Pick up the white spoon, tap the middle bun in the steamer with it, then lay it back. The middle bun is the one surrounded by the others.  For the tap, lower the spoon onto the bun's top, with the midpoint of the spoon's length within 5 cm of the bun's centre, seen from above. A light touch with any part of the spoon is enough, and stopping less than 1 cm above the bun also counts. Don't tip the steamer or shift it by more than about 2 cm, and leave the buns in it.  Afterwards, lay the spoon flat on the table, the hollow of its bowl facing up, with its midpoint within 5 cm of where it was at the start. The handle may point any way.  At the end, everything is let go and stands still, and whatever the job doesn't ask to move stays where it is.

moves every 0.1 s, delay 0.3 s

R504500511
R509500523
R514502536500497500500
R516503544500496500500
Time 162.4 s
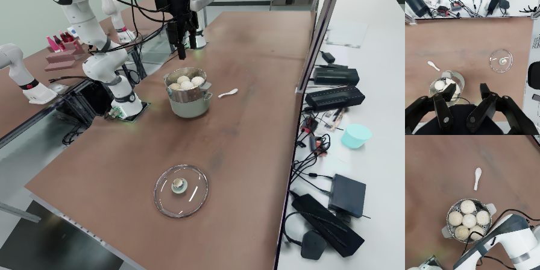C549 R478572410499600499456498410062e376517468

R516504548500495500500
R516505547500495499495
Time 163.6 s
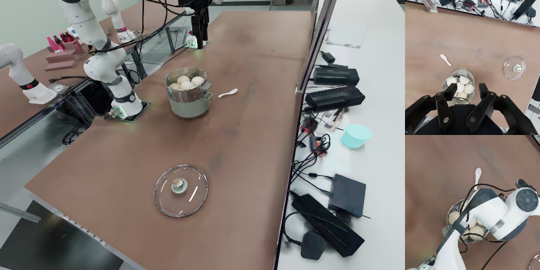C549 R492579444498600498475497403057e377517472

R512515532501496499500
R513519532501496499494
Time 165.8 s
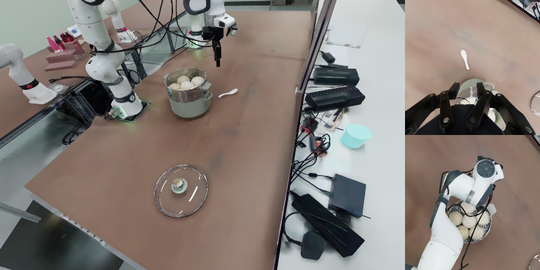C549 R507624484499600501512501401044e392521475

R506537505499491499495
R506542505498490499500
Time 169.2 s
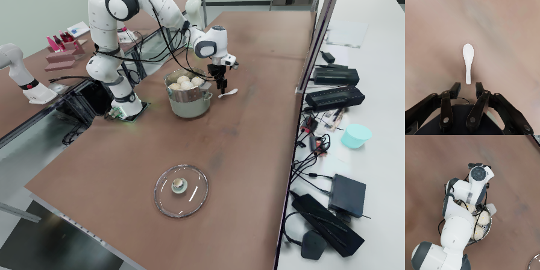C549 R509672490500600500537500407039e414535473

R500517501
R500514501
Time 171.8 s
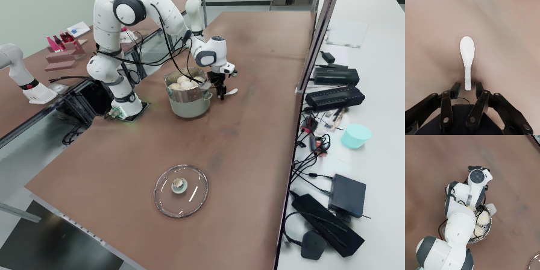C549 R508683490500600500536500407028e419540473

R499501500500500500485
R499500500500500500485
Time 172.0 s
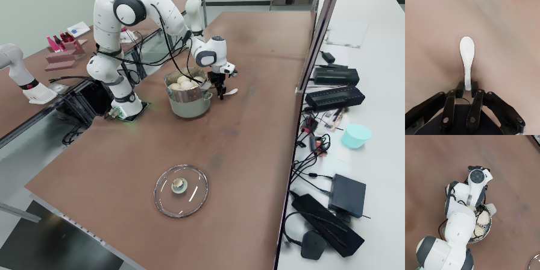C549 R509683490500600500536500407015e419540473

R500500500500500500485
hold
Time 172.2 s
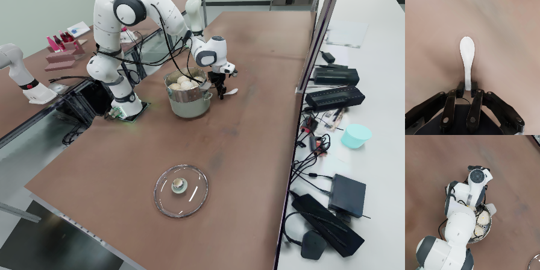C549 R509683490500600500536500407015e419540473

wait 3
R500488500
R500476500
R499455500
R496436500
R492420500500500503490
R489412501500500505490
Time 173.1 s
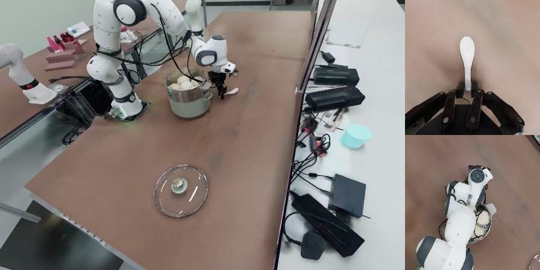C549 R511681490501600499536499407015e418539473

R488412503501500506490
R488415505502500506490
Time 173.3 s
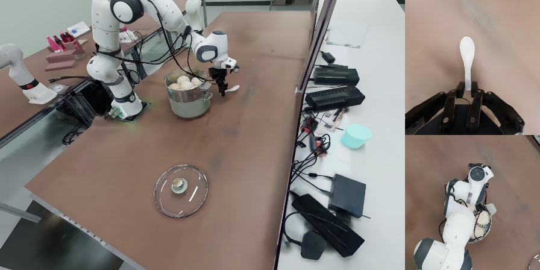C549 R512672490501600497536497407015e414535473

R488419506503499506490
R489421506503498507490
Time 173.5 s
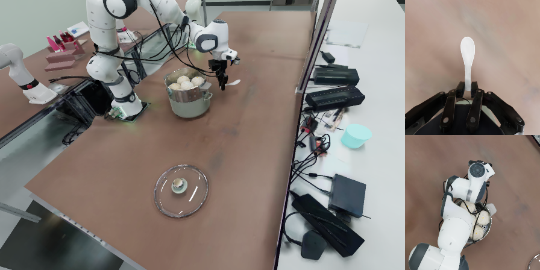C549 R511658489499600495535496406015e409531474

R484423505504498507490
R480423504504498507490
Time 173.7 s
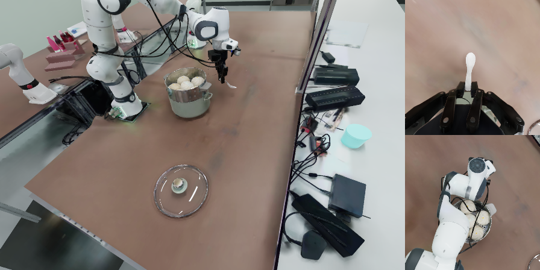C549 R511646489497600493534495406015e405528475

R464433499504497507490
R450442495504497507490
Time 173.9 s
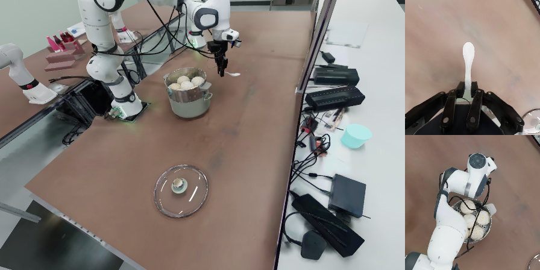C549 R510635488495600492534494406015e401526475

R442460493504497506490
R438476492504497506490
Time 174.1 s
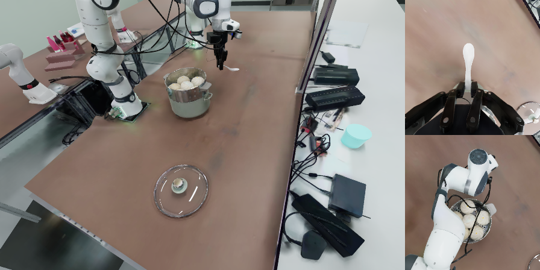C549 R508624487492599491533494406015e398524476

R436488492504497505490
R448495497505497504490
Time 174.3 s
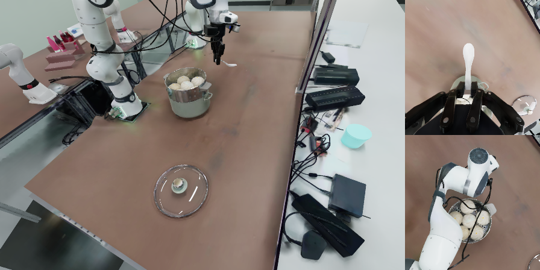C549 R503617484490599491534495406015e393522476

R448497496505498504490
R447497495505498504490
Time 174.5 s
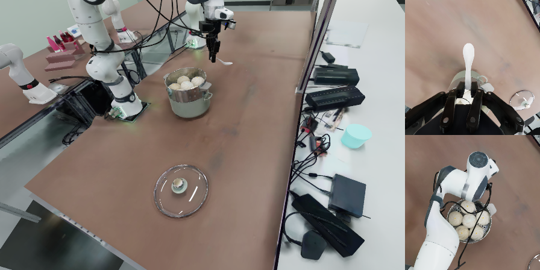C549 R496615482488599490534495406015e388520477

R442497493505498504490
R452496496505498503490
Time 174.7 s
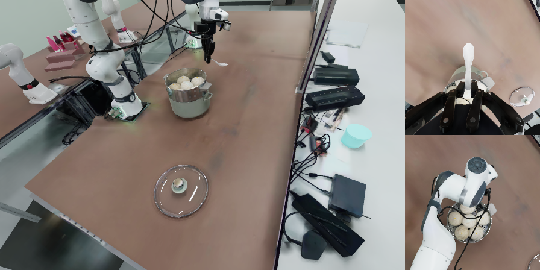C549 R490614480486598489534495406015e383518477

R450496496505498503490
R447496496505498503490
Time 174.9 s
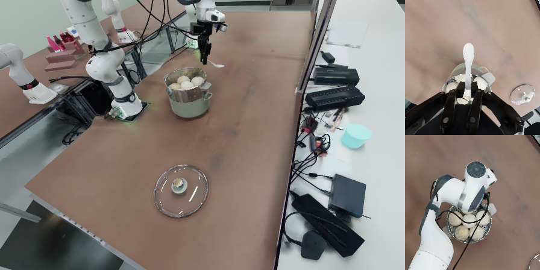C549 R485615478484598489534495406015e379517478

R442496494505497504490
R452496497505498503490
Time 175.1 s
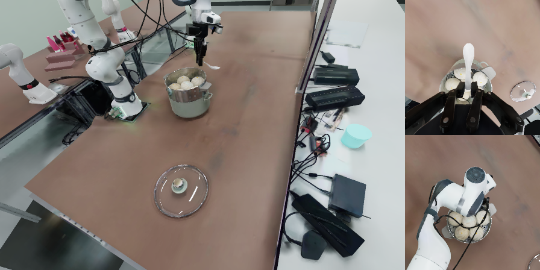C549 R479615476483598489534495406015e375516479

R451497497505498502490
R449498497505498503490
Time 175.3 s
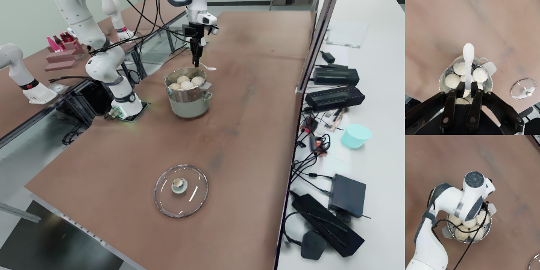C549 R473615474482598488534495406015e370516479

R443499495505498503490
R453499498506498502490
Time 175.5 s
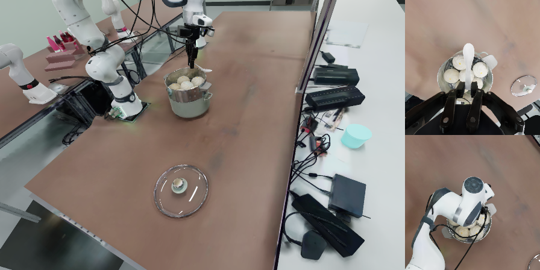C549 R468614472481597487534495406015e366515480

R454501498506498502490
R456503499506498502490
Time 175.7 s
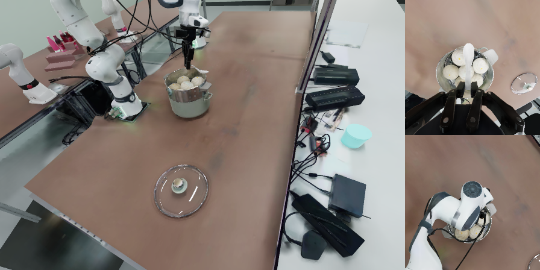C549 R462615470479597487534495406015e361515481

R458505500506498502490
R461505501506498501490
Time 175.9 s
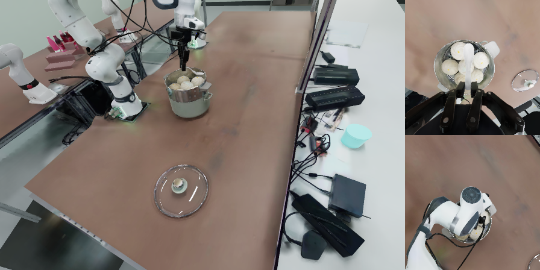C549 R457615468478597486534495406015e357515482

R466503502506498501490
R470503504506498500490
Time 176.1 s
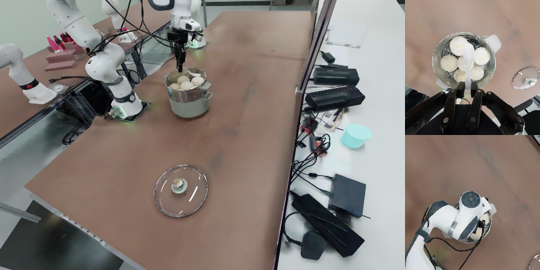C549 R453616466477596486534495406015e354516482

R474503505506498500490
R477503505506498500490
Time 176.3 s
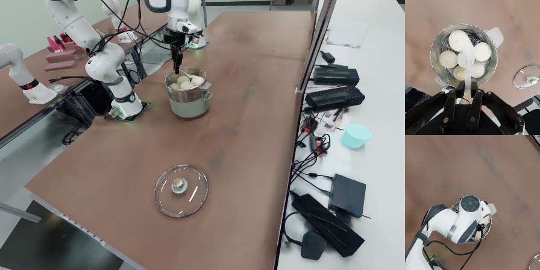C549 R449617465476596486534495406015e351516483

R480503505506498500490
R481503505506498499490
